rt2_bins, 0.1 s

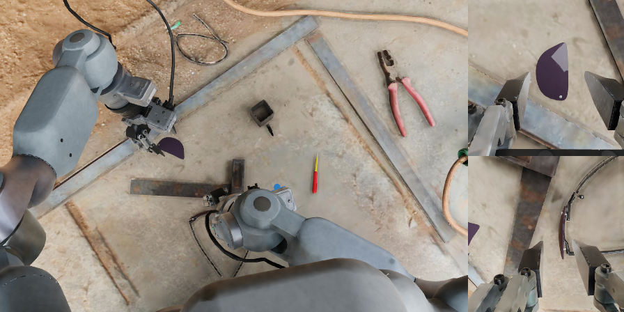R 242 53 52, 18 28 -94, -97 -12 -23, 29. L 395 108 31, -37 -31 -88, -81 58 14, 51. Camera 109 27 1451, 16 -3 -99, -19 -98 0

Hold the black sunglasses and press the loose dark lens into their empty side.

0 129 129 126 128 128 128 184 128 128 127 129 128 128 129
